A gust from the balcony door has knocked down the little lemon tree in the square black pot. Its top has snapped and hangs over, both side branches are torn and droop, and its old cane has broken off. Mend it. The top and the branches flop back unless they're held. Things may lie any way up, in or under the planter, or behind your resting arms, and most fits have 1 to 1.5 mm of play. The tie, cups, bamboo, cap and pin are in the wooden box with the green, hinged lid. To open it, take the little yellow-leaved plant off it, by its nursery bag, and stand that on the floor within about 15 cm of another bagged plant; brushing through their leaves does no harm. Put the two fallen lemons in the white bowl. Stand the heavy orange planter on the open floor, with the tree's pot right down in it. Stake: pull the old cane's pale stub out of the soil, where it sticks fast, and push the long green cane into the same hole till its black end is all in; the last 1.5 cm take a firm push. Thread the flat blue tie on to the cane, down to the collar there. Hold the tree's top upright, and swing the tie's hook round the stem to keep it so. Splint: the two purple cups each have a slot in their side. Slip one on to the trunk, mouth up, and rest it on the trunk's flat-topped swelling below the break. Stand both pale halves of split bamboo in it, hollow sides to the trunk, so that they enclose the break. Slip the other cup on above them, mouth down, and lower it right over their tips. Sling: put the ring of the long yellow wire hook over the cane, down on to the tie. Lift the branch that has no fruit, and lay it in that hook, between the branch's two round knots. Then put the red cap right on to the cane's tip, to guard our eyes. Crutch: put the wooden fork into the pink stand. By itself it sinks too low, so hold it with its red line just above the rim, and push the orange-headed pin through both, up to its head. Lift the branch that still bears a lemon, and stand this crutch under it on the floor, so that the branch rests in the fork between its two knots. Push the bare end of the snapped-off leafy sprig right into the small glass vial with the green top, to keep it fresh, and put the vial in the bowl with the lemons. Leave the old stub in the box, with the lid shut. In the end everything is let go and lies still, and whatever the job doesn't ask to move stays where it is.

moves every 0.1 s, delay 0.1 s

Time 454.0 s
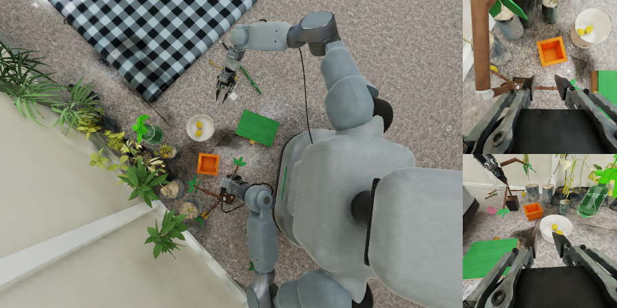C587 R485767324466552422408500540033e577676351 L492765228457589516532499595039e532701126

L498500499e468480499
L498499499e469480501
L498499500e470479503
Le470478504
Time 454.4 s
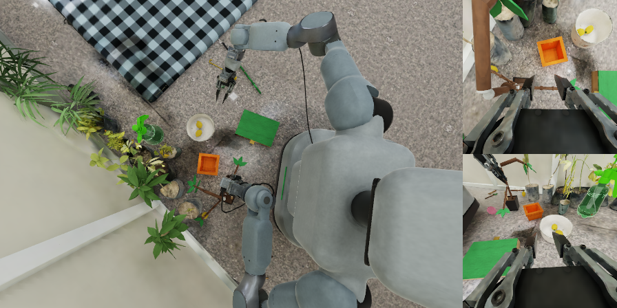C587 R485767324466552422408500540033e577676351 L492765227457589515532499595039e519693126

Le470478506
Le471477507
Le472477509
L499499501e473477511
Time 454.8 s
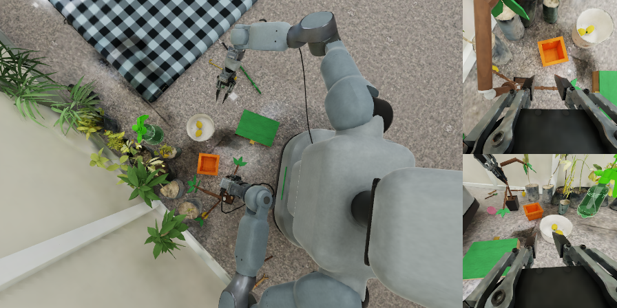C587 R485767324466552422408500540033e577676351 L492765227457589515532500595039e507684128

Le474476512
L499499501e475476514
L498499502e476476516
L498499502e477475517
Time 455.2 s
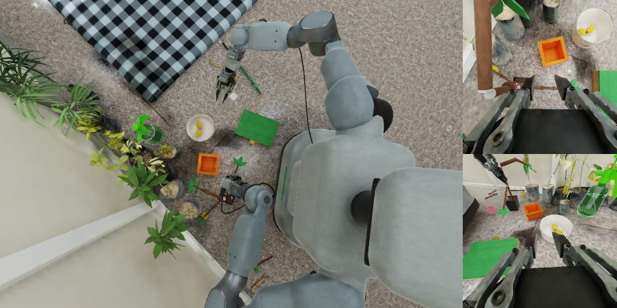C587 R485767324466552422408500540033e577676351 L492765227457589515532500595039e497674133

L498499501e479475518
L498499500e480475519
hold
L498499501
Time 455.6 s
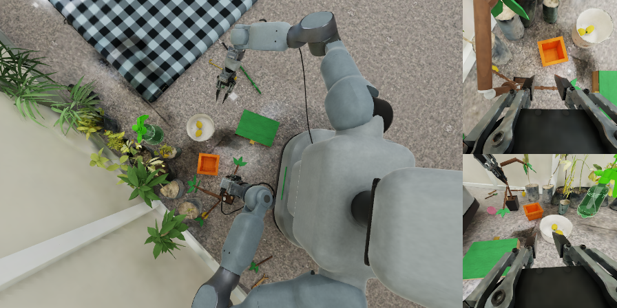C587 R485767324466552422408500540033e577676351 L492765227457589515532500595039e489665139

hold
L501500502
hold
hold
